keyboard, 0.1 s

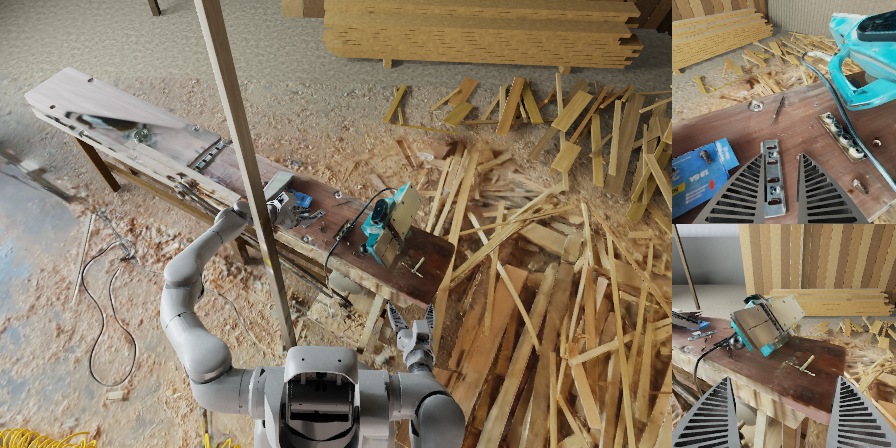R 253 1194 487, 4 39 92, 100 0 -4, 119. L -78 1283 893, 64 63 44, 57 0 -82, 38. Camera 1346, 1 83 55, 100 -2 0

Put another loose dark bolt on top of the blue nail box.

L> d4 f3 s7 e2 j1
